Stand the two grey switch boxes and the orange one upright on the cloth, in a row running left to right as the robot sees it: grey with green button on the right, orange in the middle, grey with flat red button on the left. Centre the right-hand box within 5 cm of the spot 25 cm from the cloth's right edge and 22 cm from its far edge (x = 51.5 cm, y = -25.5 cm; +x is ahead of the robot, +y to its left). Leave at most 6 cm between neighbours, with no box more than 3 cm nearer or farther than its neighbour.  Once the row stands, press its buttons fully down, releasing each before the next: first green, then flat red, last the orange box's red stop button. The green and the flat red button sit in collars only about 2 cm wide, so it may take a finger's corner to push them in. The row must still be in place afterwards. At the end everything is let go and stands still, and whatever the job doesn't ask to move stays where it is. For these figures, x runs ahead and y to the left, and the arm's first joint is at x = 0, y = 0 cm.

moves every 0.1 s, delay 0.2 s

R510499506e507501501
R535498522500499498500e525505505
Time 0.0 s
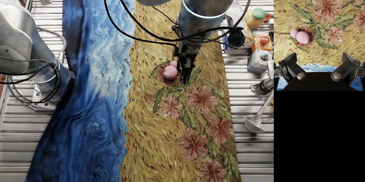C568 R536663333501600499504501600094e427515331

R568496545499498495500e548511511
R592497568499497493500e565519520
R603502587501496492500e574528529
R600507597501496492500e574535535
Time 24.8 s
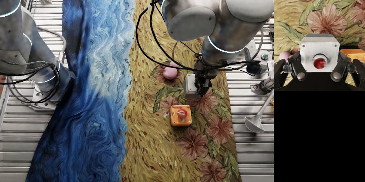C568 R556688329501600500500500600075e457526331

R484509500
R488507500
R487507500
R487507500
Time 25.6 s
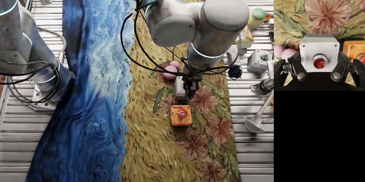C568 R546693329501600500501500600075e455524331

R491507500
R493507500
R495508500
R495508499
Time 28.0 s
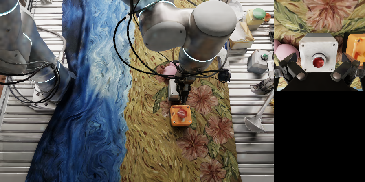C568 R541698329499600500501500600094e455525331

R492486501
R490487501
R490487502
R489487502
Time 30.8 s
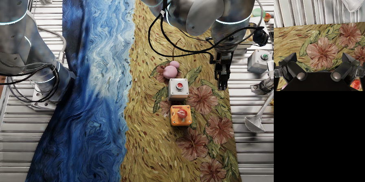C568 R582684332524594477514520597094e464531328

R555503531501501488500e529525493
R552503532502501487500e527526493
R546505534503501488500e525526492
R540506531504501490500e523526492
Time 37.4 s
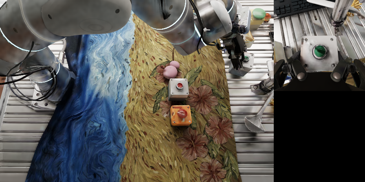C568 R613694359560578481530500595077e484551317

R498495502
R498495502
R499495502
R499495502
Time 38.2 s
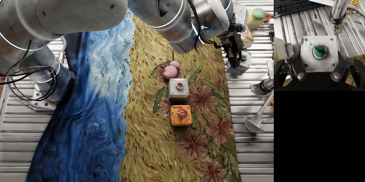C568 R610693360560578481530500595077e483549317

R499494502
R499495502
R499495502
R500496502
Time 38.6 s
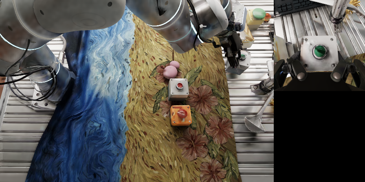C568 R609693360560578481530500595077e482549317

R501495501
R502496501
R502496501
R502496501
R502496501
R502496501
R501498501
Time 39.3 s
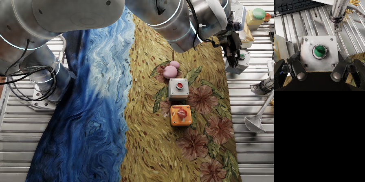C568 R608692360560578481530500595077e482548317

R501499500
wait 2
R500498493500503500490e498498501
R498495474500509500490e494493502
R492491449500517500490e487486502
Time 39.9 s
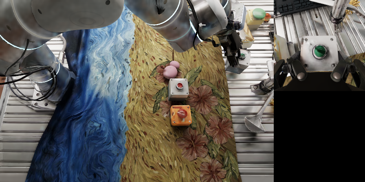C568 R609692361560578481530500595077e482548317

R482488423499525500490e481480502
R469486403499531500490e475476502
R454484393499535500490e471473503
R438483388499538501490e468472503
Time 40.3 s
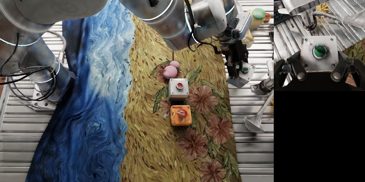C568 R605687337552578465557498582077e476542318

R424483394499538501490e466473504
R416484406499537501490e466475504
R413487421499534501490e469479505
R421490439499529501490e473483504
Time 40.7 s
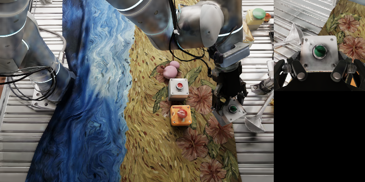C568 R579681294526578443592498539077e464532319

R435493457499521502490e479487503
R459496476499512501490e487492502
R482498491500505500490e494496501
R494501498
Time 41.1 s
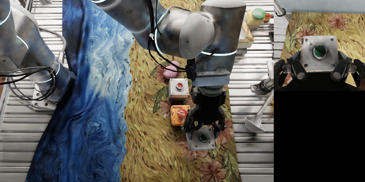C568 R551677272502578437600499502077e455526320

R498501499
R498501499
R498501499
R498501499
R498501499
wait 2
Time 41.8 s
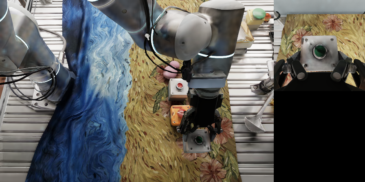C568 R549677271500578437600499500077e453525320

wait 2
R498506500
R496511500
R493515499
R491517499
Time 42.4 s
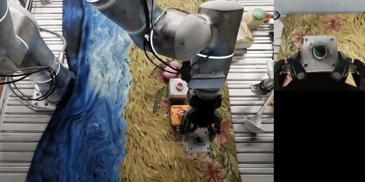C568 R549678271501578437600499500077e453525320

R491517499
R491516499
R493512499
R493512499
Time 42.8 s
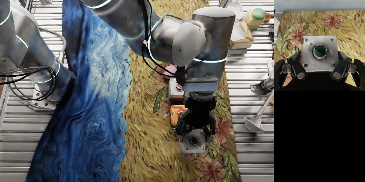C568 R546683271501578437600499500077e455526320

R494514499
R492516499
R491517498
R492517499
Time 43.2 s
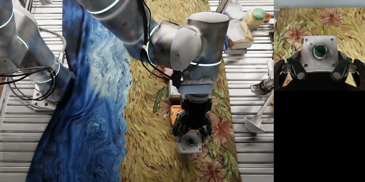C568 R545688271501578437600499500077e457528319

R492516499
R493513499
R494511499
R496511499
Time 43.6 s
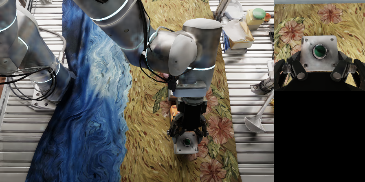C568 R542693271501578437600499500077e460529318

R497509499
R498508499
R499506499
R499504499
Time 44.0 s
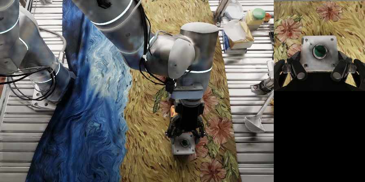C568 R541696271500578437600499500077e462531318

R500503500
R500502500
R500502500499500500518
R501501500499500500518
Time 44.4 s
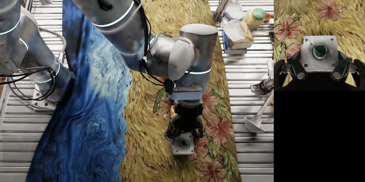C568 R541698271500578437600500500077e463531317

R500501500500500501518
R501501500500500500513
hold
hold
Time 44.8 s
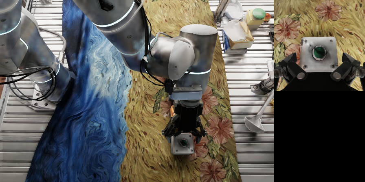C568 R541698270500578437600500499095e463531318

hold
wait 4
R500493500
R500487500
R501483501
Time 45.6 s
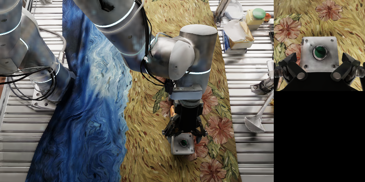C568 R541698270500578437600500499094e463531318

R501484502
R500485501
R499485501
R499484501
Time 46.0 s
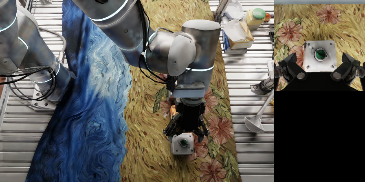C568 R541692270500578437600500499094e459529318

R500484502
R500484502
R500485502
R500491501
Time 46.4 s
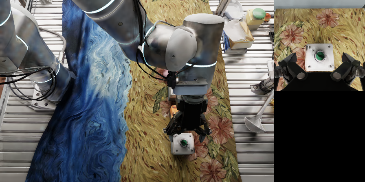C568 R541687270500578437600500499094e455526319

R500497501
hold
hold
R499500500e499500500
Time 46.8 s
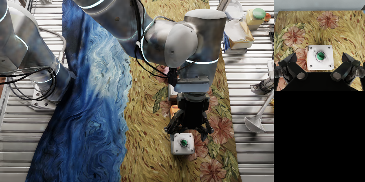C568 R541684270500578437600499499094e453525320

R499499498500499502500e500500500
R500498495500498503500e501501499
R503497493500498503500e502502499
R504496490500498505500e504502499
R505495487500498506500e506503498
R506495486500497506500e507504498
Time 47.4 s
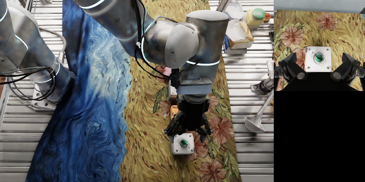C568 R540683269498578437600504502094e453525319

R506494485500497508500e507504498
R503495483501497509500e508505497
R506494484502496509500e508505497
R505494484502495510500e508505497
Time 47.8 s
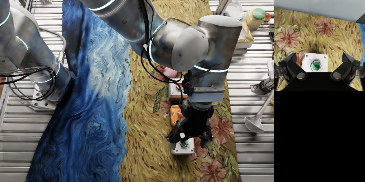C568 R540682263491577437598518508094e456527319

R504494484503495511500e509506497
R503495484504495511500e510507497
R503495485505495511500e510507496
R501496486506494512500e510508496
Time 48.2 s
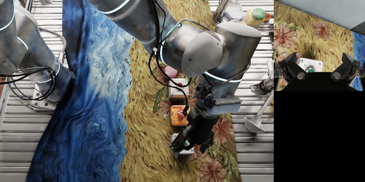C568 R540680258483578440592534518094e459529318

R502497488507494512500e511508496
R502498490508493512500e511509496
R502498492509493512500e511509496
R501499494510493512500e511509496
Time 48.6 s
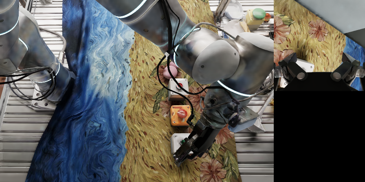C568 R538679254473579445580550533094e462531316

R503499497512492511500e511509496
R503500499513491510500e510508496
R503500500513491509500e509508496
R502501502513491509500e510509495
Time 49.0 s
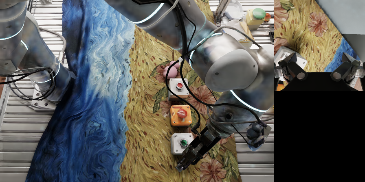C568 R536680253464582455564557552094e466534315

R503501504514491508500e510510495
R505502507515490507500e510509496
R506501508515490506500e510509496
R506501509515490506500e509509496
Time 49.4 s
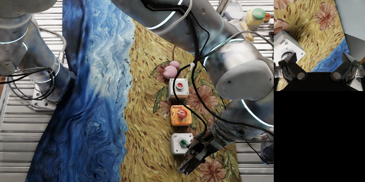C568 R534681256457585468545551573094e469537313

R506501509515490505500e509509496
R508501510514491503500e508508497
R508501510513491502500e507507497
R507500510513491502500e507507497
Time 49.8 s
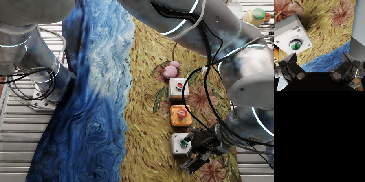C568 R535682262453586481527535590094e473541312

R506500511513491502500e507507497
R508500509511492501500e506507497
R508500508510493500500e505506497
R507500508509494500500e504505498
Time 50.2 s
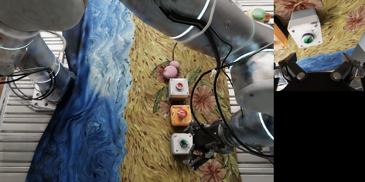C568 R536683268452587491512516598094e475543311

R506500506507495500500e504504498
R505500504506496499500e503504499
R504500503504498499500e502502499
R502499499501499500500e502502499
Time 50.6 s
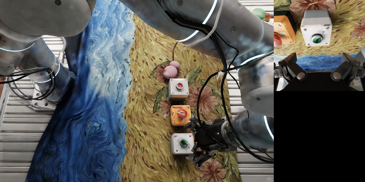C568 R537683272452588498502503600094e476545310

R502499499e502502499
hold
hold
R501500498
